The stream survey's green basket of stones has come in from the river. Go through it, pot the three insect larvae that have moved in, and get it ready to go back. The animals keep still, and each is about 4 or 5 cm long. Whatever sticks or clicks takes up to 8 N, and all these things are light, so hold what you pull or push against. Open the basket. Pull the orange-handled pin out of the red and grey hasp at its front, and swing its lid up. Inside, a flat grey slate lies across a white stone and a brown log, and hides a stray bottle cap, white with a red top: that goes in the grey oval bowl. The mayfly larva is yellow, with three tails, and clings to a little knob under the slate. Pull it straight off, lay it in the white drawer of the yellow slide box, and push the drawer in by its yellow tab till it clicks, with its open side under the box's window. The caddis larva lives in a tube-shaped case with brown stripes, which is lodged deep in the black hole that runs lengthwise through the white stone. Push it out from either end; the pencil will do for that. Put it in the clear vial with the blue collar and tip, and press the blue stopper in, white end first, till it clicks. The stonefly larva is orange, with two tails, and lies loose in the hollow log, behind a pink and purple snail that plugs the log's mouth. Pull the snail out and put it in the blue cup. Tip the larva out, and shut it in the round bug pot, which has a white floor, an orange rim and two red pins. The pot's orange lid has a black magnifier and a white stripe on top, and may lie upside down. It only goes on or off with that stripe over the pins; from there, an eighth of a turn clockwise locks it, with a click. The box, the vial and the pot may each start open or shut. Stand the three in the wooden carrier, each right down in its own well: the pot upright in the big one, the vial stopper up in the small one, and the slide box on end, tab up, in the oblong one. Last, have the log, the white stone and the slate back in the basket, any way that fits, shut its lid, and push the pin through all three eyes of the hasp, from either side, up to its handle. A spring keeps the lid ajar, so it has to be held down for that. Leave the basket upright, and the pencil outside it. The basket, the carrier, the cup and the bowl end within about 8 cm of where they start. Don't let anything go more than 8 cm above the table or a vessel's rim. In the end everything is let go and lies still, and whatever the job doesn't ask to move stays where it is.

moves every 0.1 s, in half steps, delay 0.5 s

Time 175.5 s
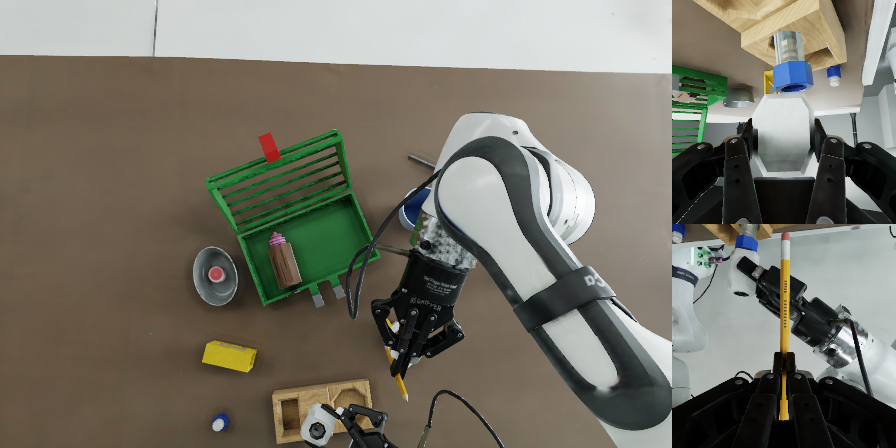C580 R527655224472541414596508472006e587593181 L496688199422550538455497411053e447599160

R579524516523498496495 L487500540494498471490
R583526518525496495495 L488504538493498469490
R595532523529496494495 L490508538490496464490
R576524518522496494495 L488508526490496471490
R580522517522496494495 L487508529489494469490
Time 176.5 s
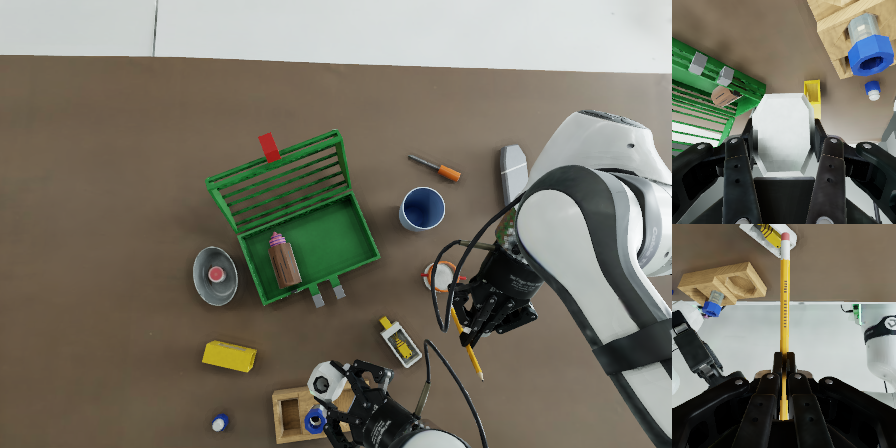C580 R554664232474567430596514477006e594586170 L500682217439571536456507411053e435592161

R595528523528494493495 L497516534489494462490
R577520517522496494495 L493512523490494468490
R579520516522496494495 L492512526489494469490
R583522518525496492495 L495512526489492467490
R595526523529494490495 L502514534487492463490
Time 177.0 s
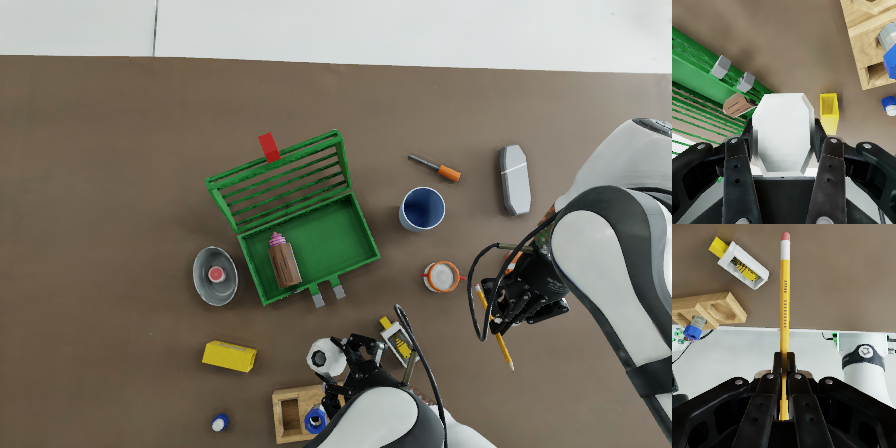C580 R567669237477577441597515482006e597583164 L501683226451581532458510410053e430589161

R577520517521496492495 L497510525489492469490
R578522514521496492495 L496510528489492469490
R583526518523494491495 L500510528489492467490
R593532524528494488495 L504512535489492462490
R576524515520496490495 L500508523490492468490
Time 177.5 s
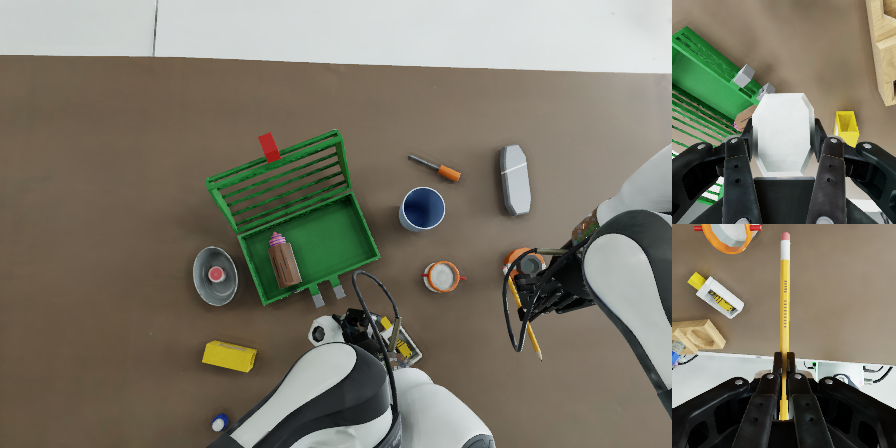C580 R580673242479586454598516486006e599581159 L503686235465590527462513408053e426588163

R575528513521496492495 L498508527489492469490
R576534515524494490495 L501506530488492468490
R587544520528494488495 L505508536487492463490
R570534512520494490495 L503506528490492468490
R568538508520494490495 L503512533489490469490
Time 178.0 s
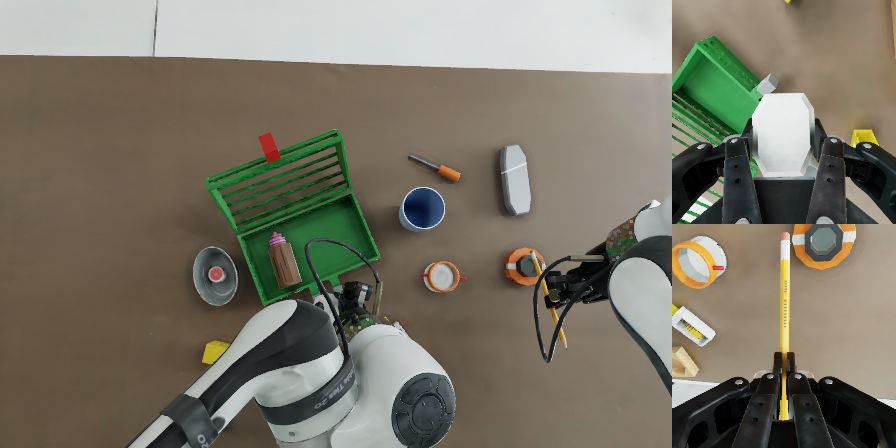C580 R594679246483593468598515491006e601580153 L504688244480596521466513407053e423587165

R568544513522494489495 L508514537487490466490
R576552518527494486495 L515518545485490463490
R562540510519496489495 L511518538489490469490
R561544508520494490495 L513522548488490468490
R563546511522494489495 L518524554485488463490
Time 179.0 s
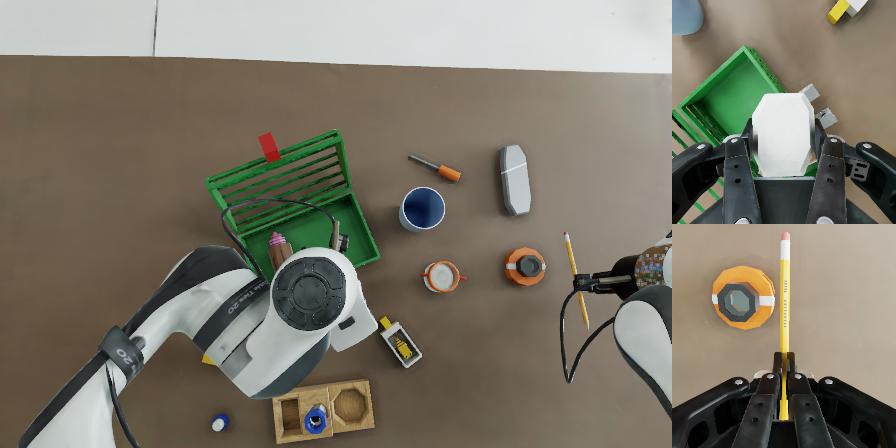C580 R616697253491600497600509500006e604579148 L504692259510599508475510404053e420589171

R547578516513496490495 L529524560485488463490
R535566516508498493495 L526516547488490468490
R524560516 L523532549487488470490
R516546516 L523540547488488472490
R512532516 L524536539490488476490
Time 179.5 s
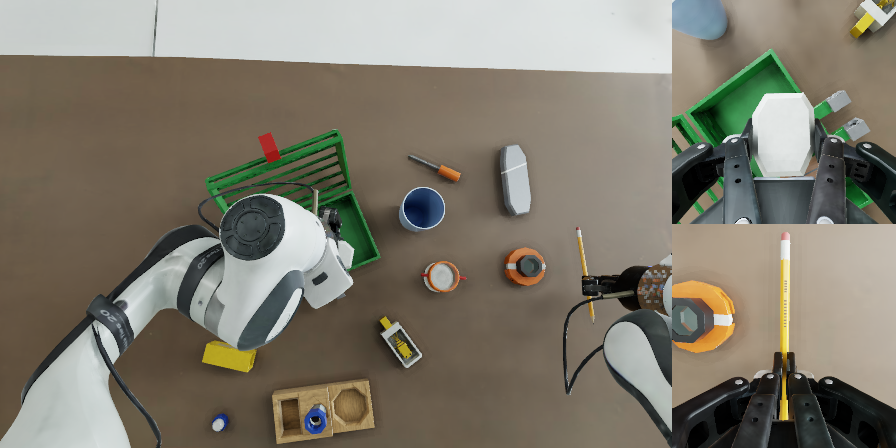C580 R625706255496599513600503504006e605580149 L505697268527596500479506402053e420592179

R509520515 L521538532493490481490
R508512516 L519534524495490484490
R506506515 L519528517496490486490
R506504515 L517522513497490488490
R506504515 L514518512497490488490
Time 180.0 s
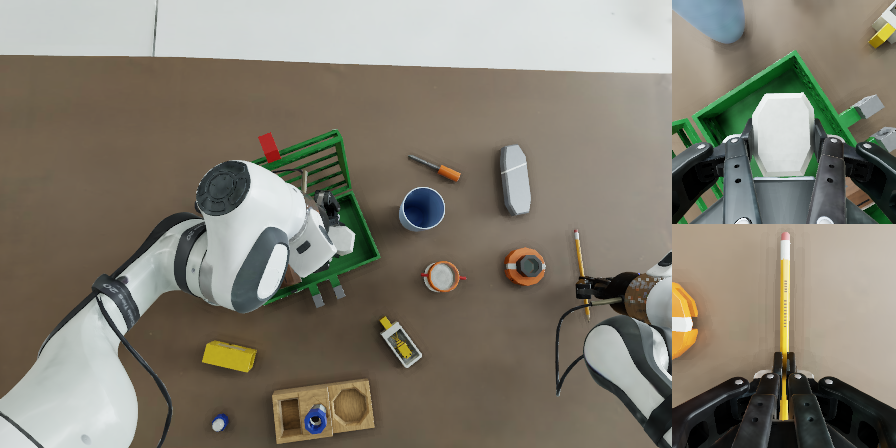C580 R630717255500598518600499506006e605581155 L507703275540591493481501402053e419598187

R506504515 L513508513500490488490
R506504515 L510506513500490488490
R506504515 L510508513498490489490
R506504515 L508510509498492489490
R503504512 L508514509498492489490
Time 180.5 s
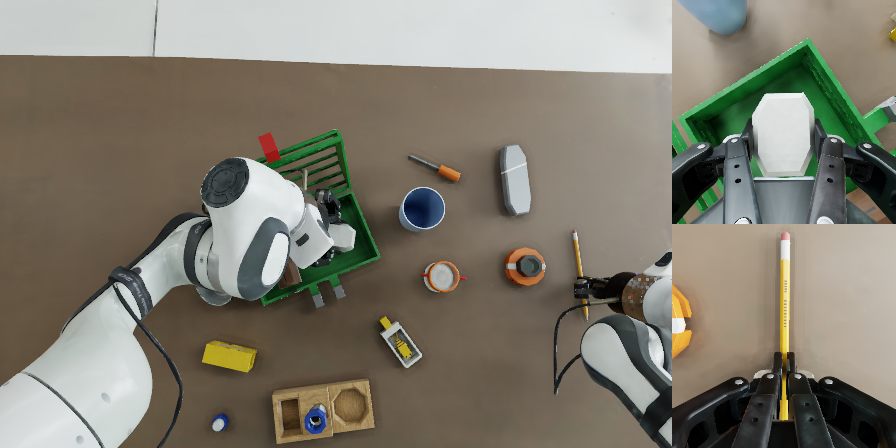C580 R630718255500598518600499506006e605581157 L508711277543590491482499402053e420602192

R500504507 L509508511498490489490
R499502503 L509504511498490489490
L509502511498490489490
L509502511498490489490
L508502509498490489490
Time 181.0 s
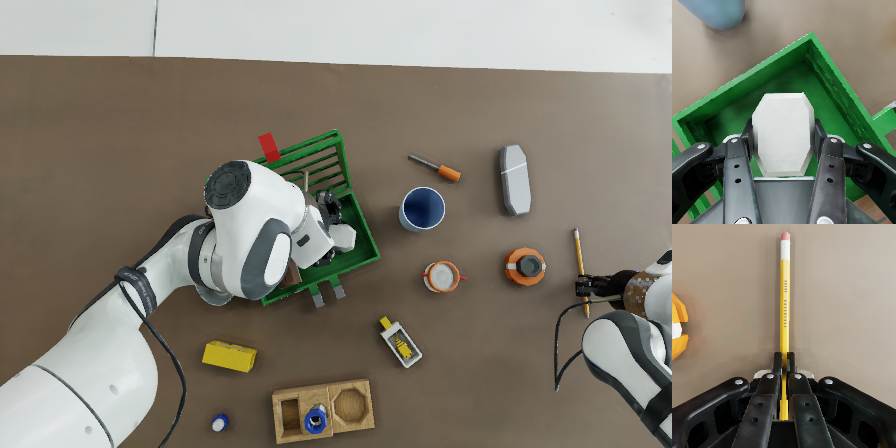C580 R631718257500598518600499505006e605581158 L508714277543590492481500402053e421603193

L508502509498490489490
L508502509498490489490
L508502509497490490490
L508502509497490490490
L505502509498492492490
L504500507499492494490
L504500507499494494490
L504500507500494496490
L504500507499494494490
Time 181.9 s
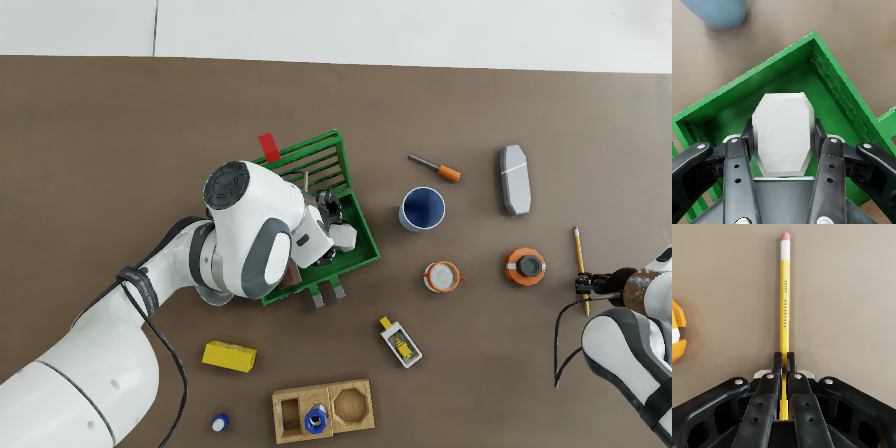C580 R631718257500598518600499505006e605582159 L509714277545589492482500402053e421604194

L504500507499494494490
L504500507499494494490
L504500507500494496490
L504500507500494496490
L503500505500494496490
L502500503500494496490
L502500503500494496490
hold
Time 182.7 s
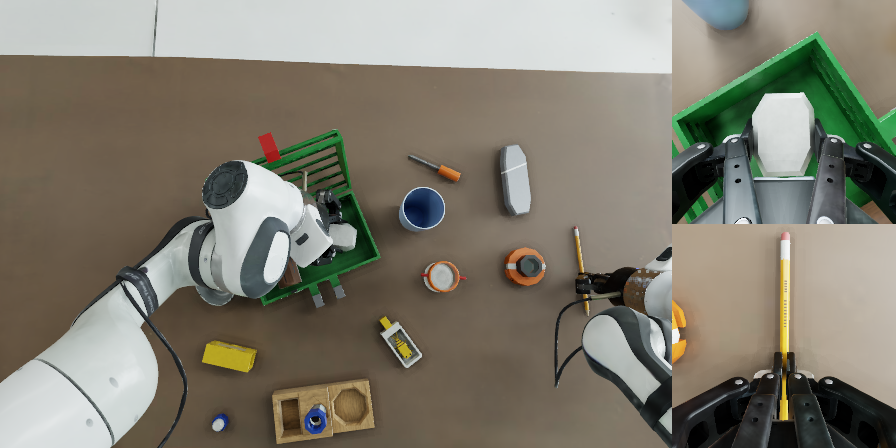C580 R631718258500598518600500505006e605582159 L509714277546589492483500401053e420604194

hold
hold
hold
hold
hold
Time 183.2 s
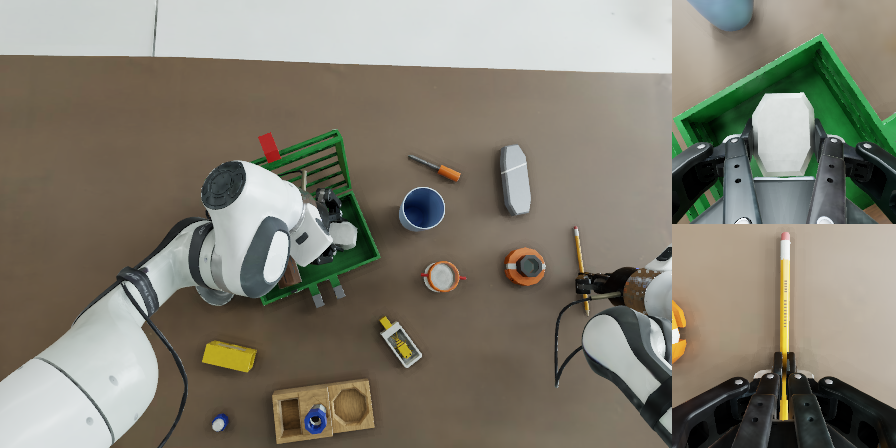C580 R631718258500598518600500505006e605582159 L509714278546588493484500401053e420604195

L498502497
L498502497
L498502497
L498502497
R499500498500500500523 L498502497498502501519
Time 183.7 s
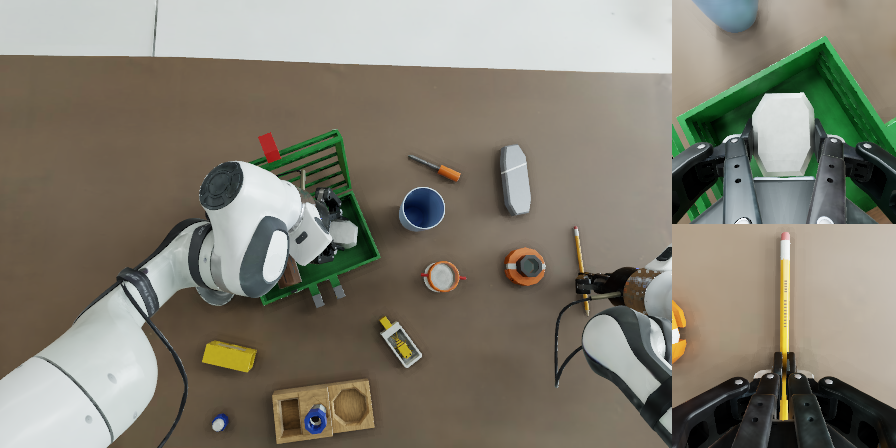C580 R631718258500598518600500505006e605582159 L509714279548588493486500401053e420604195

R499500498500500500523 L498502497498502501519
R499500498500500500523 L498502497498502501519
R503502498500500500510 L498502497498502501515
R507500500
R507500500
R507500500 L501496502
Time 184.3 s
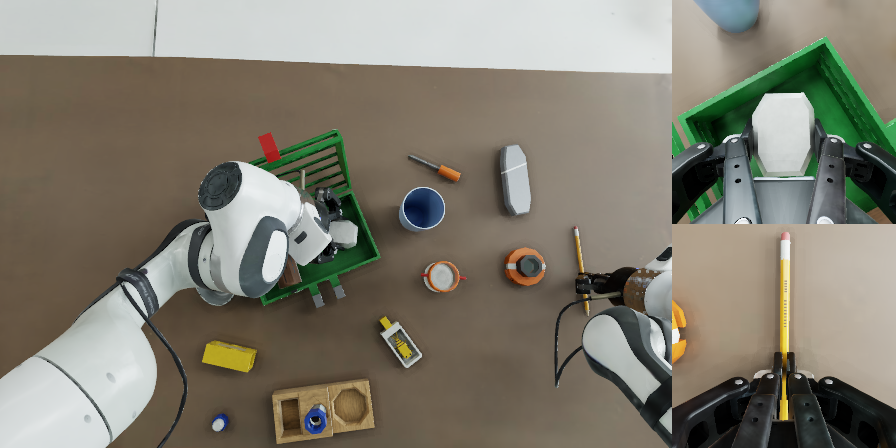C580 R631718258499598518600500506012e605582159 L509714279548587493486500401055e420604195

R507500500 L501496502
R507500500 L501496502
R507500500 L501496502
R507500500 L501496502
R507500500 L501496502
R506472494 L486470504
R506444490 L473446505
R477414486494494494500 L456428501496492500500
R448386482489488490500 L443418494493484500500
R424382485487488487500 L445432482486476499500
R410392486489488486500 L451454469481470500500
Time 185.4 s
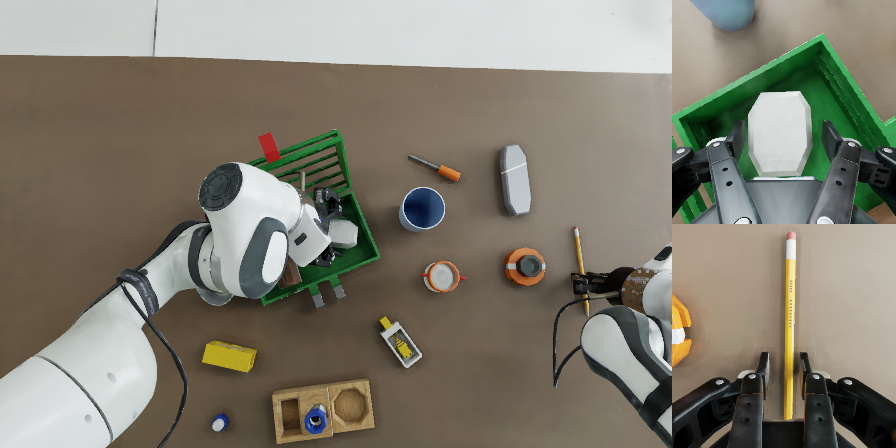C580 R630719257499599517600500506028e605582159 L509715278548587493485500401072e419604195

R408408487488488484500 L456474461479468501500
R438436490494492485500 L467490464485474502500
R438452493492494486500 L468492466484474500500
R436460494491492485500 L468490466482472501500
R420460492488490484500 L462486464479468501500
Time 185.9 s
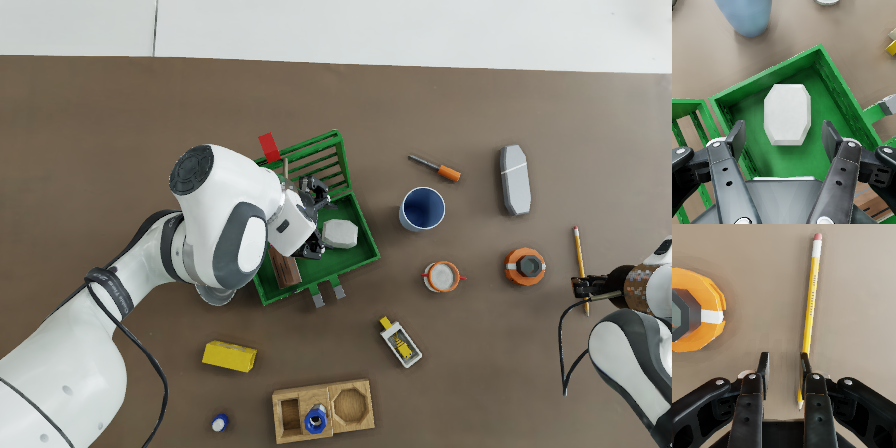C580 R623708255500600509599499513028e604580152 L504704280550586492491496401072e416600192

R439462499494494485500 L465486469484474500500
R434466500494494485500 L464484468484474500500
R434472500491494485500 L463484466482472501500
R424476497488492484500 L461486463479468501500
R442480504494494485500 L466488467482474501500
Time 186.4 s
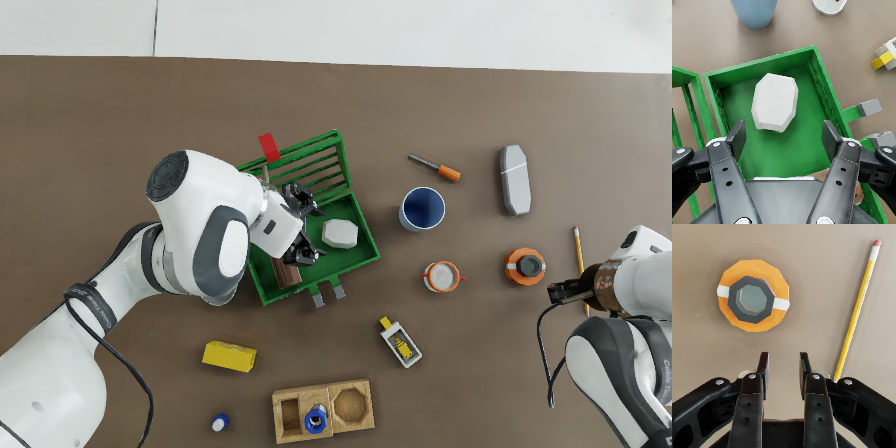C580 R609701252504600499598496522028e601579147 L500702277553584491505486401072e414596188

R437482507492492484505 L464488468482474501495
R434482507491492485505 L463488466479472501495
R421480505488490484500 L462486464479468501495
R441480510494494485500 L467488468484474500500
R436482510494494485500 L465488465482474501500
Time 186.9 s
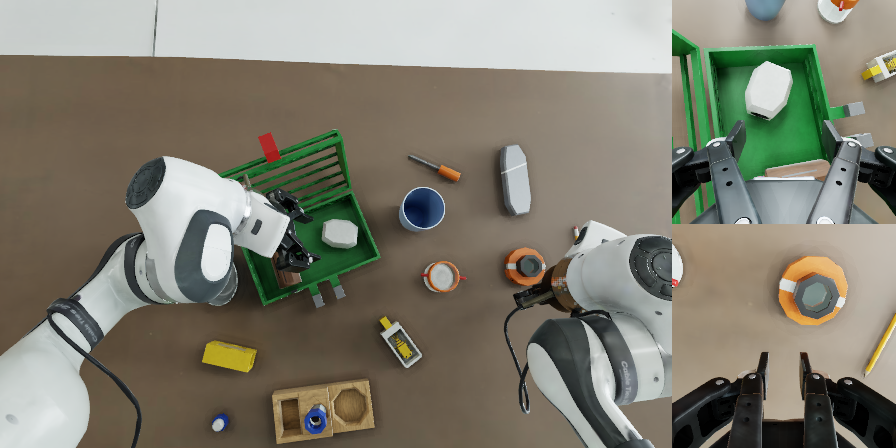C580 R594698249508599491595495529028e599579148 L496700274555583490519476405072e412594185

R435482508491494485500 L464488463479472501500
R422480507488492484500 L461488463477470500500
R439482511494494485500 L465490469482476501500
R433484512494494485500 L464492468482476501500
R431484509492492486500 L463492466479472501500
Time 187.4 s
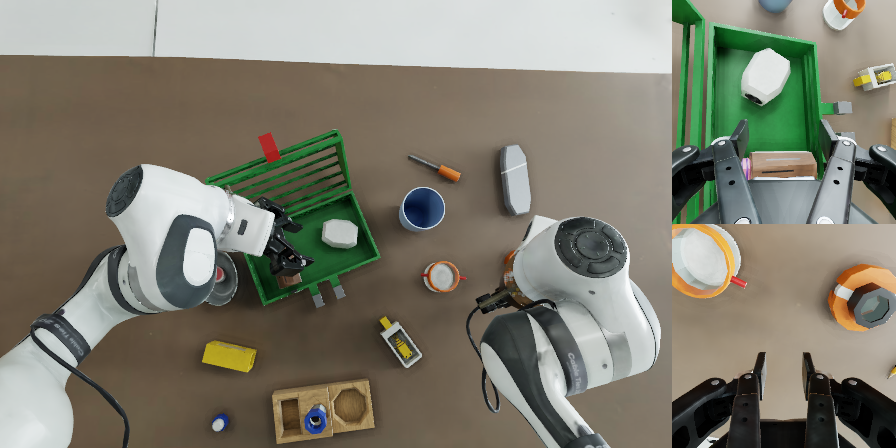C580 R580697247513598482592495538033e596580153 L492699271558581489532466412066e410591182

R420482506489492486500 L461492463475470501500
R436482510495494487500 L466492467480476502500
R430484512495494487500 L466490467480474502500
R427486511492494486500 L465490465479472501500
R418486507490494487500 L463492462477470500500
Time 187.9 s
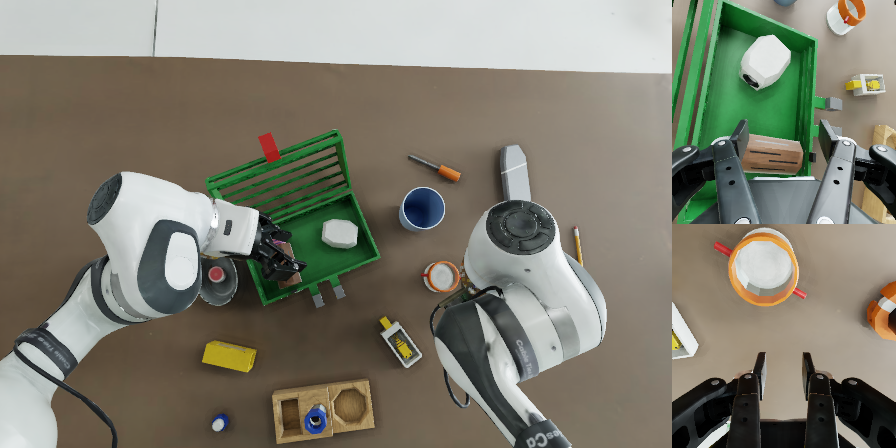C580 R567697245518595473589496545033e592582160 L488698268560579488542456421066e409589179

R409496508487492487500 L458492460473468502500
R405508508488492488500 L455492459472468500500
R407516509488494488500 L458492460472468500500
R410528509491496489500 L458492460472468500500
R412534508497500490500 L459492459472468500500
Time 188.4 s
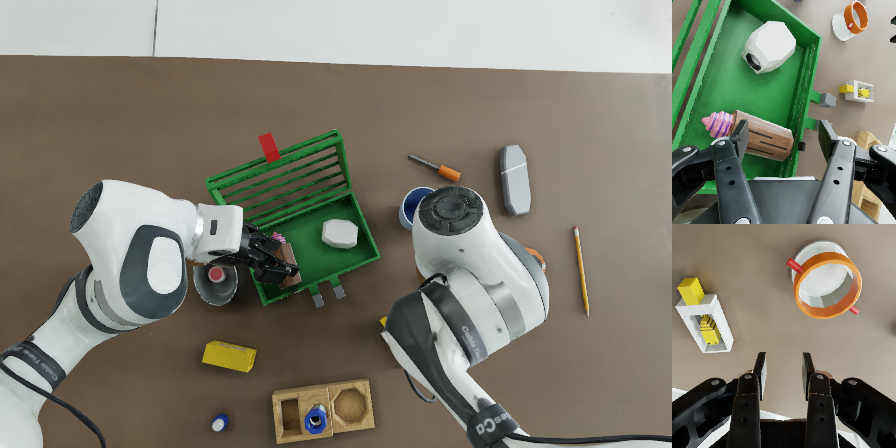C580 R554696243523591465585499552033e588586169 L484698265563577488552447433066e407588176

R412538508499502491500 L459492459472468500500
R436524510504504491500 L468492466479476501500
R461532500507504491500 L463492462475472501500
R482544490507504491500 L459492459469466502500
R493532492509506492500 L452494454462460502493
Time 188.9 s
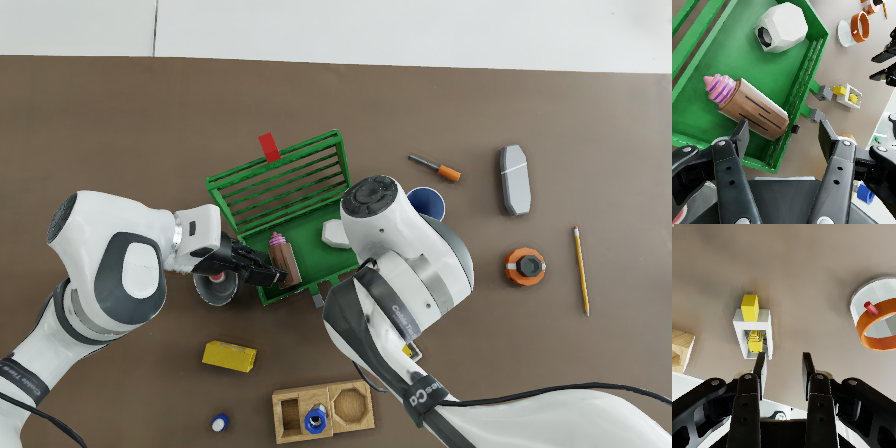C580 R537701241528586457581503559033e581594180 L479697261566574486561437452066e405586173

R495520499512506493500 L447492450459458501493
R495504503512506493500 L446492448456458501493
R496494505513504495500 L445492447456458501500
R495492508513504495500 L448492447456458501500
R495492508513504495500 L448492447456458501500
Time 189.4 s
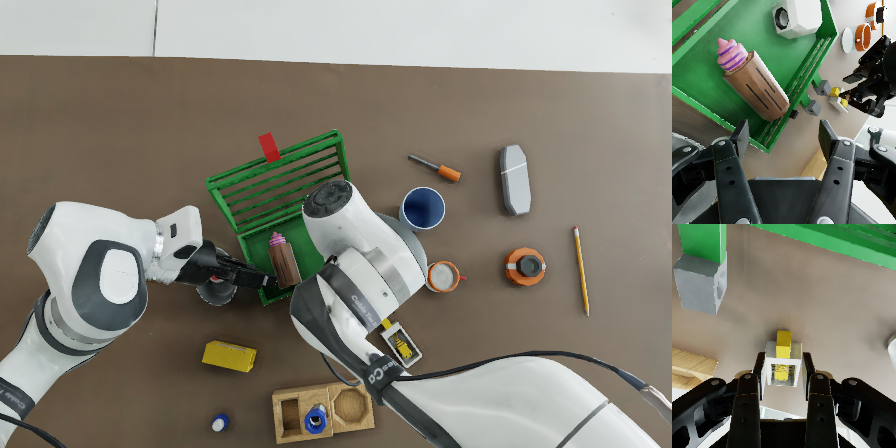C580 R528710240530583453580505560033e575601187 L474697257569571485566430473066e404585170

R495492508513504495500 L450492448454458502500
R497492507513504495500 L450492448454460502500
R497492507513504495500 L450492448454460502500
R498490504513504495500 L450494448452460501500
R500490504512502493500 L450494448452460501500
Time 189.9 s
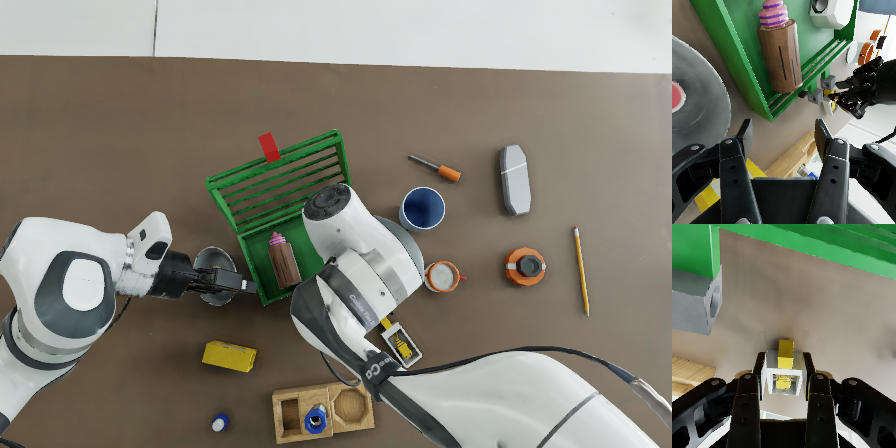C580 R528712239530583453580505560033e575602188 L465697251573567484568427507059e402583166

R502490503510502494500 L451496450452462501500
R502490503510502494500 L451496450452462501500
R503490505510502494500 L454498451452462501500
R503490505510502494500 L454500451451462504500
R503490505510502494500 L456502449451464504500
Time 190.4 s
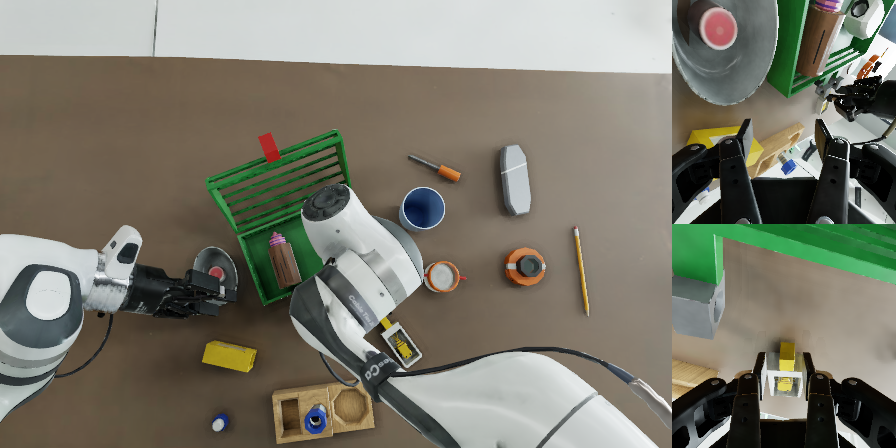C580 R527712239529583453581505559033e575602188 L457697245576562482563434541059e400582163

R503490505510502494500 L456504449448466503500
R503490505510502494500 L455506448448466503500
R505490504510500494500 L457508451451470504500
R507492503509498495500 L458510453455474503500
R507494500 L462510455458476504500
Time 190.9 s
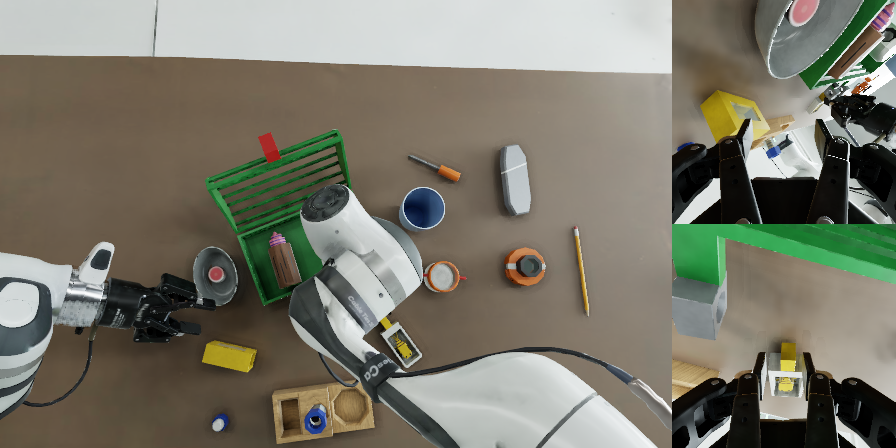C580 R527712239529583453581504559033e575602188 L449698239580556481551450570059e397582161

R507498500 L463512454459478506500
R508502502 L463514454457480507500
R508502502 L465516453457482507500
R508502502 L479520457466486506500
R508502502 L492522463474492506500
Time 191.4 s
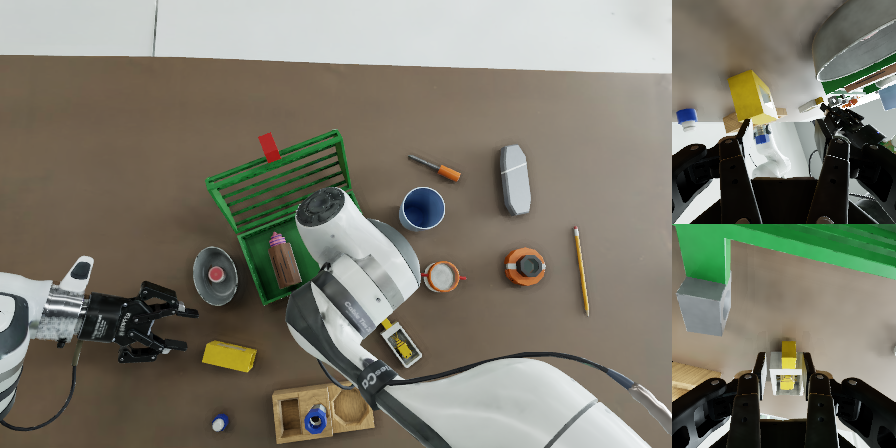C580 R527711239530584456582501558033e574601187 L442699234585550482536472589059e395582160

R508502502 L503522466480496505500
R508502502 L508522470484496505500
R507502500 L510522473484498505500
R505500501 L513524476486496504500
R504498500 L515524479487496505500
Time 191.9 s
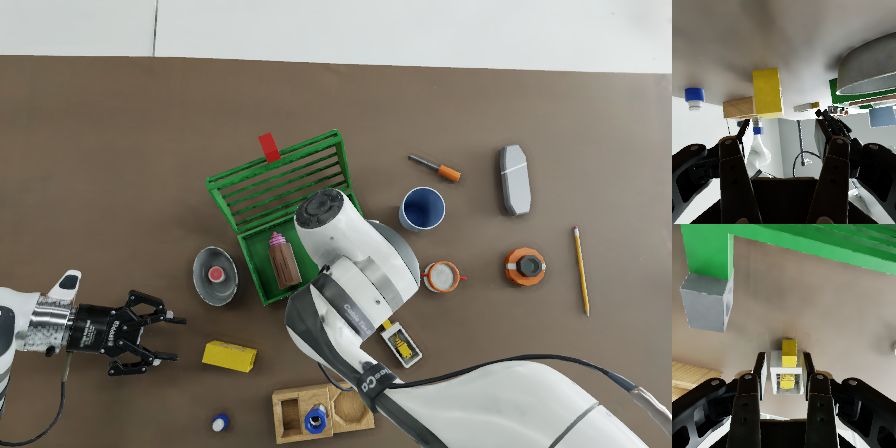C580 R527711239531585456581501558033e574600186 L438700230587547482525490596059e394582160

L513522483489496504500
L511520487489496504500
L507518489491496505500
L507516491491496505500
L507516491491496505500
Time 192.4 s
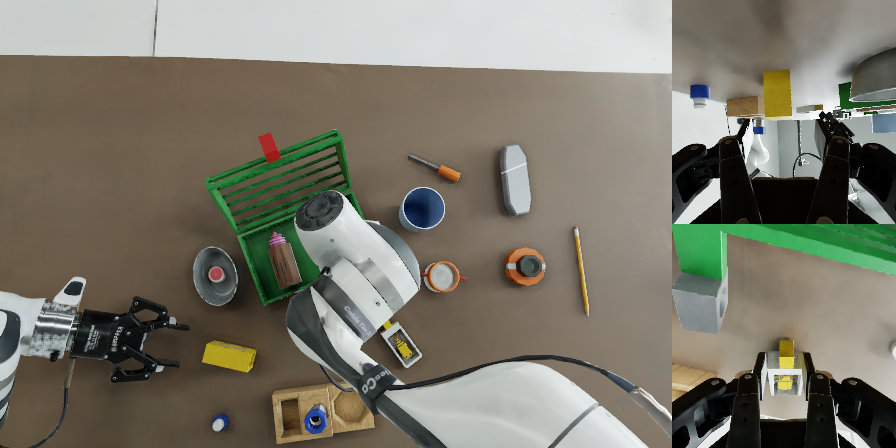C580 R527711239531585457581500559033e575600186 L439702227587546481524495597059e394582161

L507516491491496505500
L507516491493496504500
L507516491493496504500
L507516491493496504500
L507516491493496504500
L507516491493496504500
L505514492494496506500
L501510495496498505500
L501504497
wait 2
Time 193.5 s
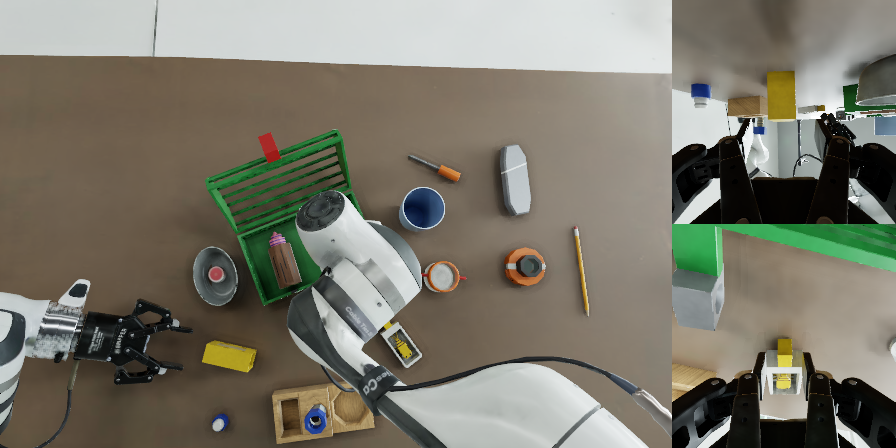C580 R528711240531585457581499558033e575600186 L440703226587545480524497597059e394582161

hold
L512508497
L526516494
R502510496 L537522492
R505518492 L539522488
R507524489 L534520491
R508520490 L520514495
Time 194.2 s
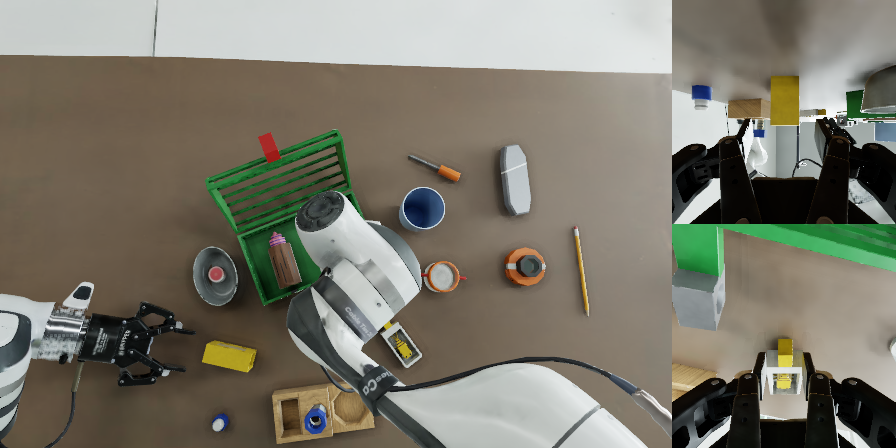C580 R528711239532585457581499558033e575600186 L441704225586546480523500597059e395582162

R507516491 L514512496
R508512493 L512512497
R506512494 L515512498
R508514493 L519512496
R507514491 L519512496
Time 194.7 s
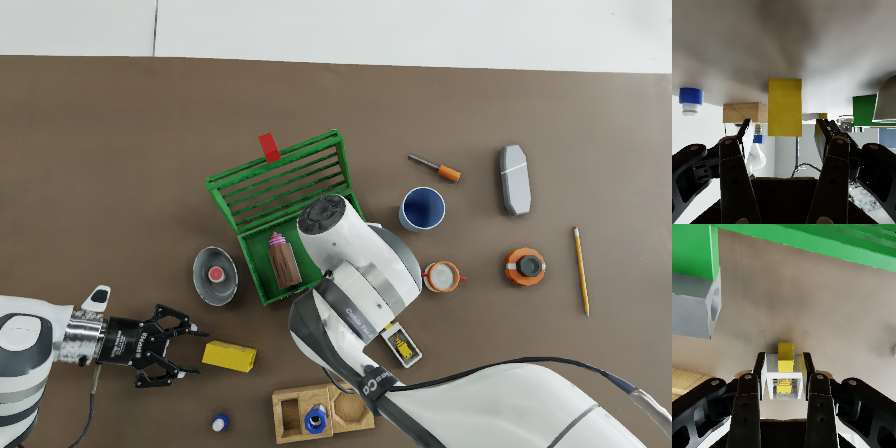C580 R528713239531585457581499558033e575600186 L447707224586547479523501597059e396582162

R506512494 L514512496
R504506495 L508508498
L504506500
L503504501
hold
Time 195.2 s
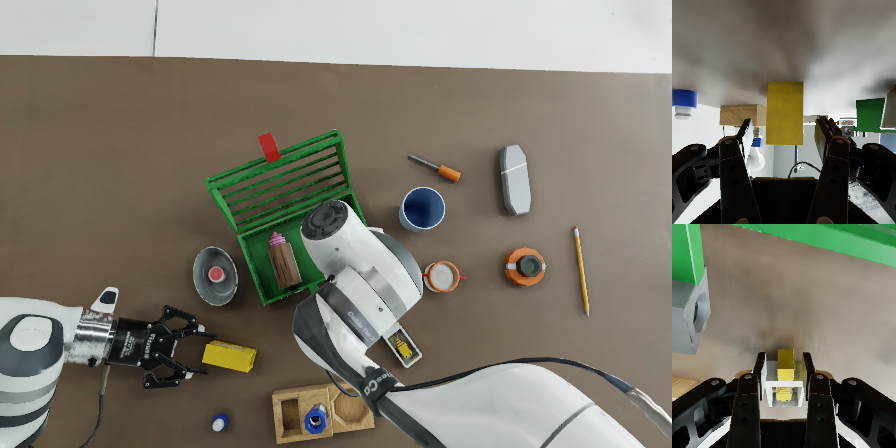C580 R529716237532585457581499559033e575600186 L450709223586547480522502598059e397582163

hold
hold
hold
hold
R501502502498500501467 L500502500500500500460
R501502502498500501467 L500500500500498500460
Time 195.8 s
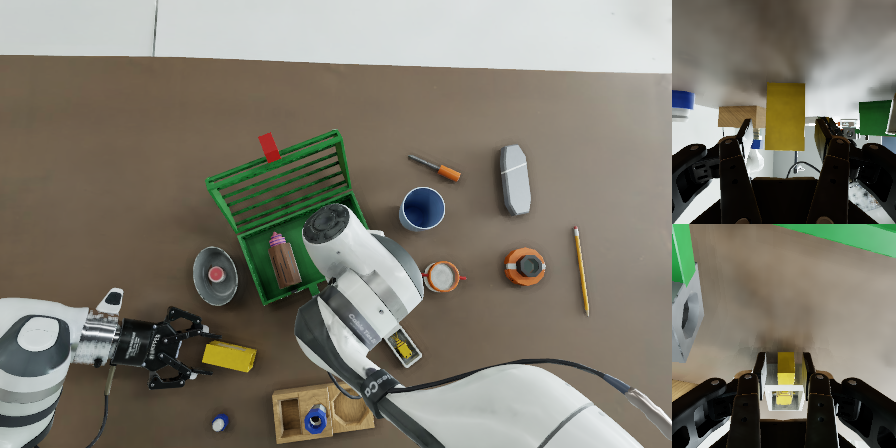C580 R530717236532585457581499559033e575600186 L451710223586547479522502597059e397583164

R501502502498500501468 L498500501500498500460
R501500502498500501484 L498498501500500500460
R500502500498500501486 L497498499500500500466
R500502500498500501486 L497498499500500500466
R500502500498500501486 L497498499500500500466
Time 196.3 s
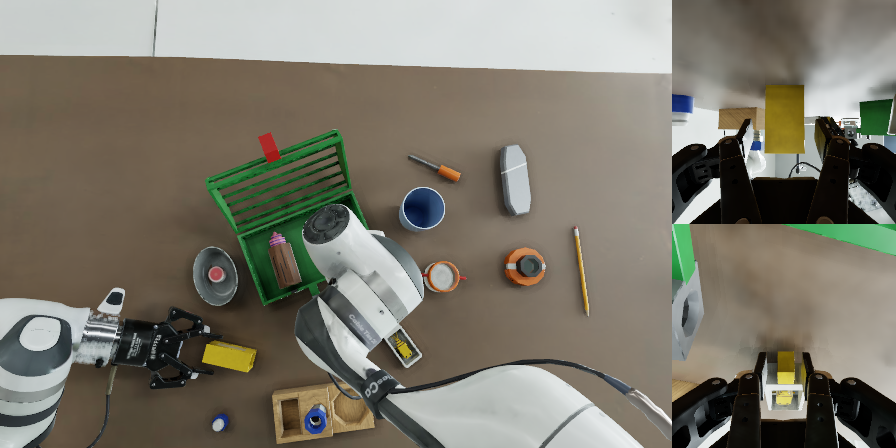C580 R530717236532585457581499559024e575600185 L451710223586547480523500597052e397583164

hold
hold
hold
hold
hold
